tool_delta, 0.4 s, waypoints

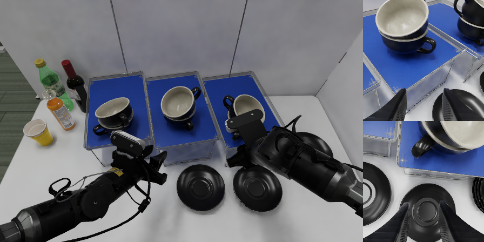R 176 518 300, 7 87 49, 94 -22 26, 29. L -66 514 296, 49 46 74, 85 -9 -51, 36. Camera 732, 0 79 61, 100 0 0

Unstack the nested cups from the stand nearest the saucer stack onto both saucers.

R589528490530497548501 L522594611503503506499
